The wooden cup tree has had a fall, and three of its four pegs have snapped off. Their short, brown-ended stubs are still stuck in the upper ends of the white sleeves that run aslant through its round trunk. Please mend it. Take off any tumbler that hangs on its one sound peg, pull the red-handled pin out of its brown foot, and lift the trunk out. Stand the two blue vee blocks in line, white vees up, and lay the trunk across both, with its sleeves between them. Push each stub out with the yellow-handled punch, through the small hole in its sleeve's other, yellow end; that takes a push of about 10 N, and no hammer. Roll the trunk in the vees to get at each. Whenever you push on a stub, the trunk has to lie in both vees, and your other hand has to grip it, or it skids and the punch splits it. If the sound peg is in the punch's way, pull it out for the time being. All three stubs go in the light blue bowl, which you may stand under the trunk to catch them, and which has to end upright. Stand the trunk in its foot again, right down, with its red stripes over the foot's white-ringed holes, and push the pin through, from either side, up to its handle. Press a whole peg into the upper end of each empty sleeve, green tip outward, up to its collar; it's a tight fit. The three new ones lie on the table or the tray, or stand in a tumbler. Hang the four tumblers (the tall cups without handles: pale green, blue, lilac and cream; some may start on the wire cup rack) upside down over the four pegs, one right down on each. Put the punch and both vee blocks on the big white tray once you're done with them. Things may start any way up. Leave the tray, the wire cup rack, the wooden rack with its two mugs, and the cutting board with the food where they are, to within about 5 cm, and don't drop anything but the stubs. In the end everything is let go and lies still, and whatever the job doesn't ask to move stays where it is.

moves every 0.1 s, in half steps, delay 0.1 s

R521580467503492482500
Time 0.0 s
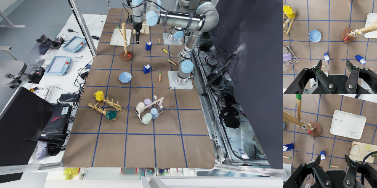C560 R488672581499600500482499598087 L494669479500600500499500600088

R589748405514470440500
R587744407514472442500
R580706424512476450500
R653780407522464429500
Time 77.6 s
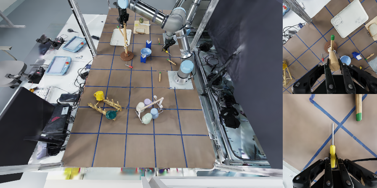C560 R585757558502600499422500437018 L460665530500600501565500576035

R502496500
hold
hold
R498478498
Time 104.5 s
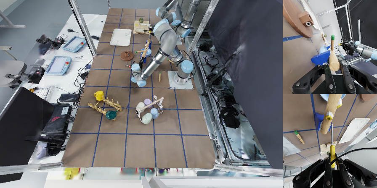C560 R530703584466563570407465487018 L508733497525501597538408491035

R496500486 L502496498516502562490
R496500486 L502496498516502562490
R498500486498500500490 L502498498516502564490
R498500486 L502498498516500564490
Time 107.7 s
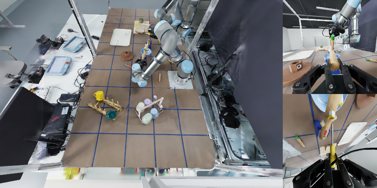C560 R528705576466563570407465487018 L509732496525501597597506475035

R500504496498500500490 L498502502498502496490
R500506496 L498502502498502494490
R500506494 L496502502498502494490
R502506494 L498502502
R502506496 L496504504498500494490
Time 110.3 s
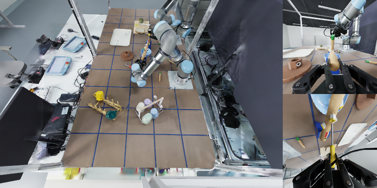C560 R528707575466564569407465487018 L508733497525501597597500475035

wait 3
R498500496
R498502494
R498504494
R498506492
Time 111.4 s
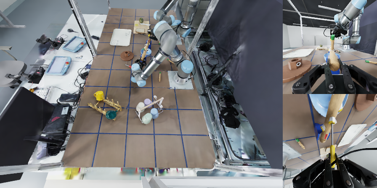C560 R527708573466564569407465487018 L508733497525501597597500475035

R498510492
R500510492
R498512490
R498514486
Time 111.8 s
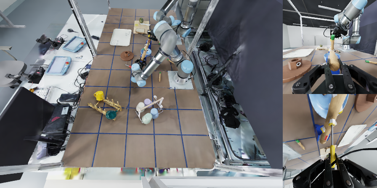C560 R527709572466564569407465487018 L508733497525501597597500475035

R495518482
R495520480
R495522480
R495522480
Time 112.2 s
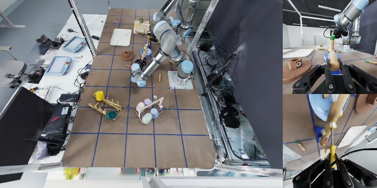C560 R527711570466564569407465487018 L508733497525501597597500475035

R496518484
R496516484
R496516486
R498514486
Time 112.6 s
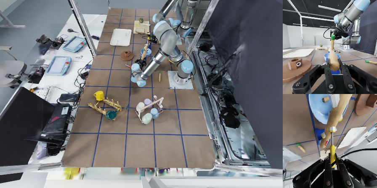C560 R526714568466564569407465487018 L508733497525501597597500475035

R498514486
R498514488
R498512488
R498512490
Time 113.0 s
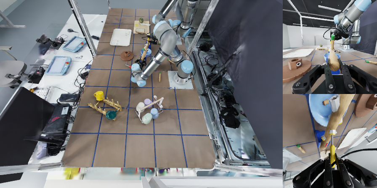C560 R526715566466564569407465487018 L508733497525501597597500475035

R498510490
R498510490
R498510490
R498510492
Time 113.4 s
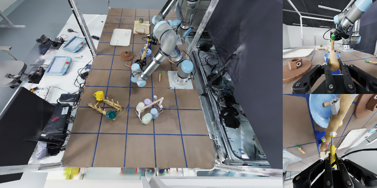C560 R525716565466564569407465487018 L508733497525501597597500475035

R498508492
R498508494
R500506494
R500506494
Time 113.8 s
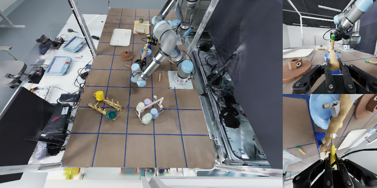C560 R525717564466564569407465487018 L508733497525501597597500475035

R500506496
R500506496
R498506496
R498506494
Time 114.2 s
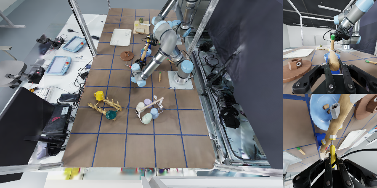C560 R525718564466564569407465487018 L508733497525501597597500475035

R498506494
R498506494
R500506494
R500504496
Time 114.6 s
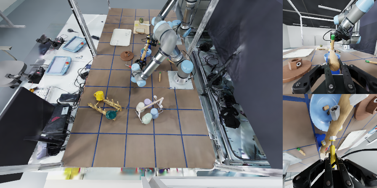C560 R525719563466564569407465487018 L508733497525501597597500475035

hold
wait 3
R502492510
R505482518
R507474526
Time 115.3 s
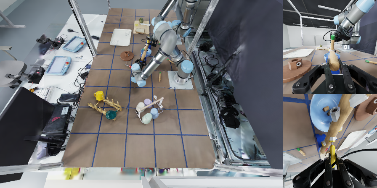C560 R525719562466564569407465487018 L508733497525501597597500475035

R507468532
R509466536
R509464536
R509464538
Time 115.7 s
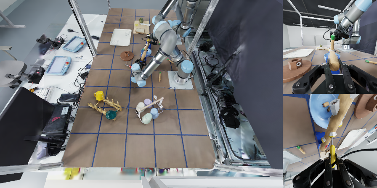C560 R526716565466564569407465487018 L508733497525501597597500475035

R509464538
R509464538
R509464538
R509464538
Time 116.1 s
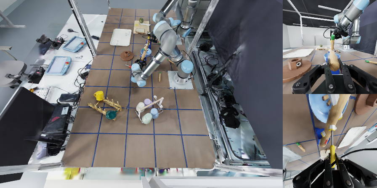C560 R527712569466564569407465487018 L508733497525501597597500475035

R509464538
R509468534
R509468534
R509468534
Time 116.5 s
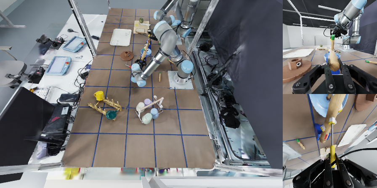C560 R528708573466564569407465487018 L508733497525501597597500475035

R507472530
R505478520 L500500500502500508490
R502486510 L500498500504500516490
R500492500 L500496500509502528490
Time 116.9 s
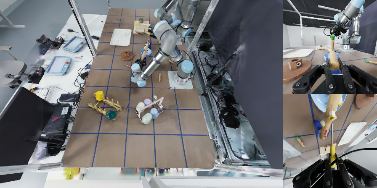C560 R528704576466564569407465487018 L508733497525501597597501475035

R500494494 L502494500511502538490
R498496490 L502494500513502548490
R498498488 L502494500514502556490
R498498488 L502494500516502560490
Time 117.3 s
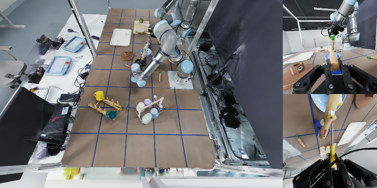C560 R528704576466564569407465487018 L508732497526501597595515475035

R496500488498500500490 L502496500516500562490
R496500486 L502496500516500564490
R496500486 L502498500516500564490
R496500486 L502498500516500564490
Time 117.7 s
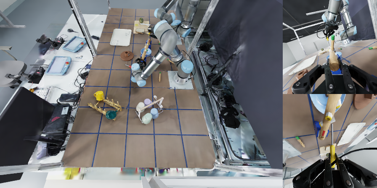C560 R528704574466564569407465487018 L508732497526501597588540476035

R498500486 L500498498516500564490
R498500486 L500498498516502564490
R498500486 L500500498516502564490
R498500486 L502500498516502564490
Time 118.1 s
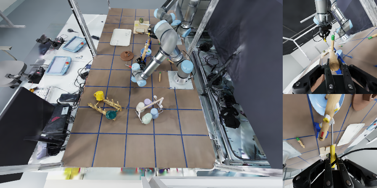C560 R527704573466564568407464488018 L508732497526501597575563480035

R498500486 L502500498516502564490
R498500486 L502500498516500564490
R498500488 L502500498516500562490
R498500490 L502500500513500548490
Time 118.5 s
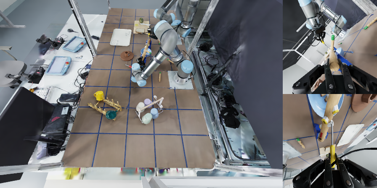C560 R527704571466564568407464488018 L509732496526501597556582484035

R498500490 L500500500511500546490
R498500492 L500500500511500544490
R498500492 L500500500511500540490
R498500492 L500500500509500540490
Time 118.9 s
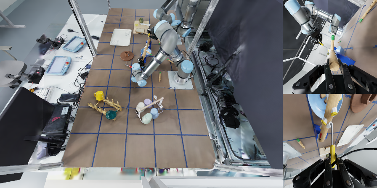C560 R526704570466564568407464488018 L509732496526501597538592489035

R498502492 L500500498509500538490
R500502494 L500500498509500538490
R500502494 L500500498507500532490
R500504496 L500498498507500530490
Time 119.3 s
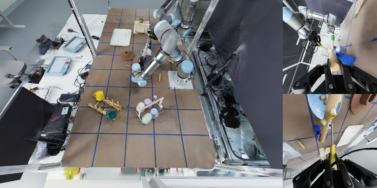C560 R526704569466564568407464488018 L509732496526501597523597493035

R500504496 L500498498507500528490
R500504496 L500498500507500528490
R498504496 L500500500507500526490
R498506494 L500500500505500524490
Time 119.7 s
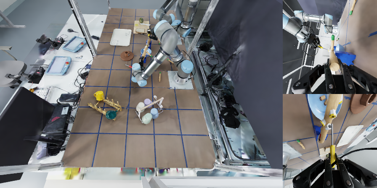C560 R526704568466564568407464488018 L509732496526501597512599496035

R498506494 L498500500505500520490
R498506494 L498500500505500518490
R498506494 L498500498504500516490
R500504496 L500500498502500512490
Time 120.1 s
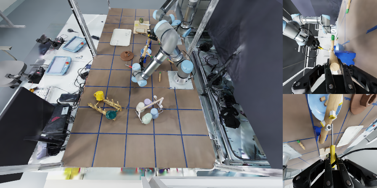C560 R526705567466564569407464488018 L509732496526501597503600498035

L500500498502500508490
L500500500
L500500500
L500500500
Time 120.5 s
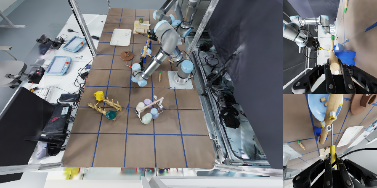C560 R526705567466564569407464488018 L509732496526501597499600499035

hold
R500502500 L498500500
R500502498 L498502500
R498504496 L496502500
R498504496 L496504500498502500490
R498504494 L494504500
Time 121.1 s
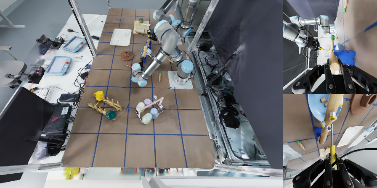C560 R526706567466564569407464488018 L509732496526501597499600499035

R498504494 L496504502
R500504496 L496504502
L498504500
hold
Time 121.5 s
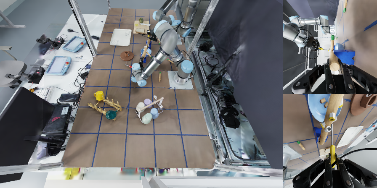C560 R526706566466564569407464488018 L508732496526502597499600499035

hold
hold
hold
L498502500
hold
hold
hold
hold
hold
L500502500
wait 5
L502502500
L502502500
L502502500
hold
hold
hold
R500500498
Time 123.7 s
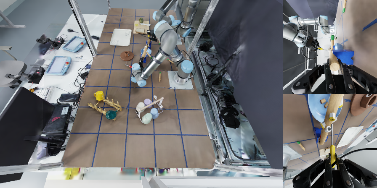C560 R526706566466564569407464488018 L508734496526502596498600498035

R500500496
R498502496
R498502494
R498504492
R498504492
R500504492
R500502494
R500502496
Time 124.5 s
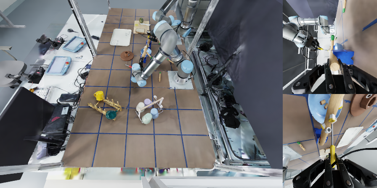C560 R525707565466564569407464487018 L508734496526502596498600498035

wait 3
R498502496
R498504496
R498506494
R498506492
R498508492
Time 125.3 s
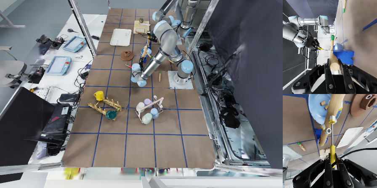C560 R525707564466564569407465487018 L508734496526502596498600498035

R498508492
R498508492
R498508492
R498508490
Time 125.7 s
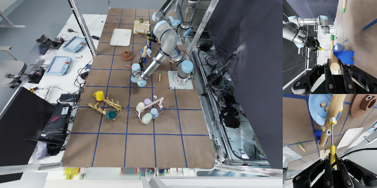C560 R525708563466564569407465487018 L508734496526502596498600498035

R498508490
R496512488
R496516486
R493518482
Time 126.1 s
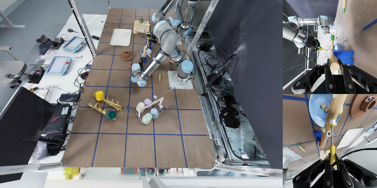C560 R525710562466564569407465487018 L508733496526502596498600498035

R493520480
R493522478
R493522478
R496516484
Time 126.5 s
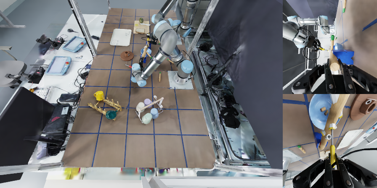C560 R524712560466564569407465487018 L508733496526502596498600498035

R496516484
R496514486
R496514486
R496514486
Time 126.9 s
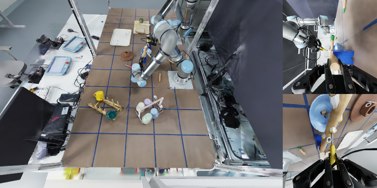C560 R524714558466564569407465487018 L508733496526502596498600498035

R496514486
R496512486
R498512488
R498510490
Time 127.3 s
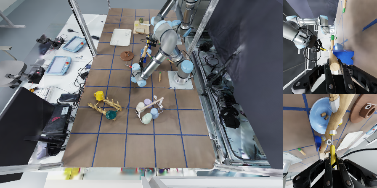C560 R523716556466564569407465487018 L508733496526502596498600498035

R498510490
R498510490
R498510490
R498508492
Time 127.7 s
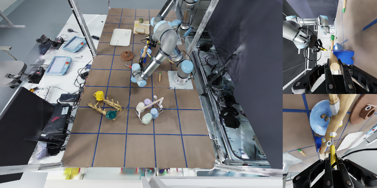C560 R523717555466564569407465487018 L508733496526502596498600498035

R498508492
R498506494
R498506494
R498506494
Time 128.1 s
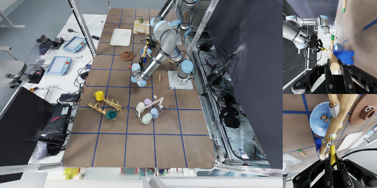C560 R523718554466564569407465487018 L508733496526502596498600498035

R498506494
R498506494
R498506494
R498506494
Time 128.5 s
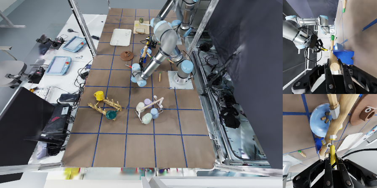C560 R523718554466564569407465487018 L508733496526502596498600498035

R498506494
R498506494
R498504496
hold
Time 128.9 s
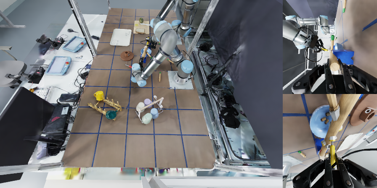C560 R522719553466564569407465487018 L508733496526502596498600498035

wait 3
R504486514
R507472528
R514448552
R518426571
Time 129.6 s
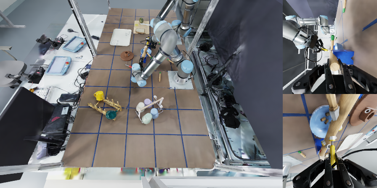C560 R523718554466565568407464488018 L508733496526502596498600498035

R523414583
R525408589
R522418581
R520428571
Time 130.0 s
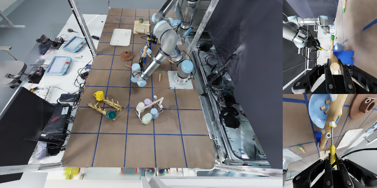C560 R525709562466565568407464488018 L508733496526502596498600498035

R516450552
R511468534
R507482520
R504490512
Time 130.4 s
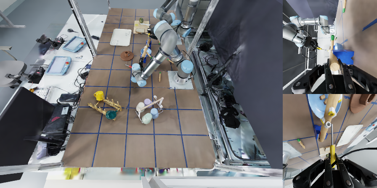C560 R527702569466565568407464488018 L508733496526502596498600498035

R502494508
R500498506
hold
hold
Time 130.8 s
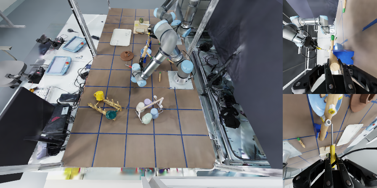C560 R527701570466564568407464488018 L508733496526502596498600498035

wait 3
R492508496496506500490
R468526493484522502490
R428556488468544507490
R376590486448572512490
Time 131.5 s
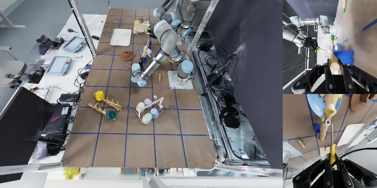C560 R526702570468566568407464491018 L508733496526502596498600498035

R322624489431598518490
R266652499417620525490
R304624504433600520490
R267636523429610524490
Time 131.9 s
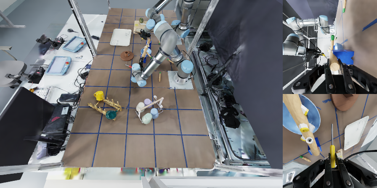C560 R507716569486581557414461534018 L508733496526502596498600498035

R325598521449580518490
R285612544441594522490
R252622571435604526490
R294600564447586522490
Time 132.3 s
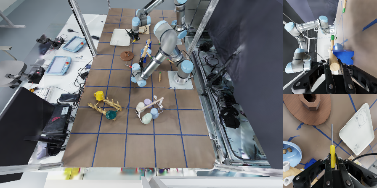C560 R483730572498593538439469573018 L508733496526502596498600498035

R275604591443592524490
R281598607445588524490
R331576589457568517490
R345568593460562517490
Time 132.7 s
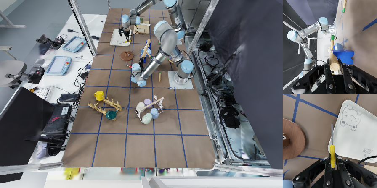C560 R456743581499599515475485596018 L508733496526502596498600498035

R382550576470546513490
R420534554480532509490
R449522536488520504490
R473512519494512502490
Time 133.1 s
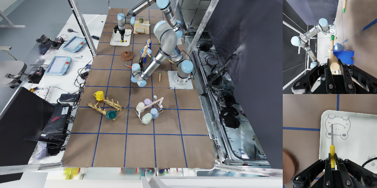C560 R441749591495600502496498600018 L508733496526502596498600498035

R486506508496506502490
R492504504
R496502500
hold
